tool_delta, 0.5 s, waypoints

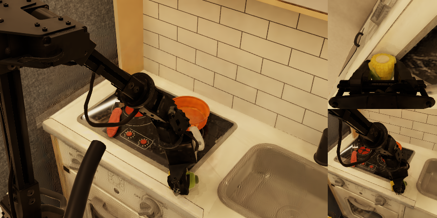R 29 545 478, 21 98 1, 3 -2 100, 34. Camera 564, 0 63 78, 100 0 0

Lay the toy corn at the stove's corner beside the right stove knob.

R499502492500501499518
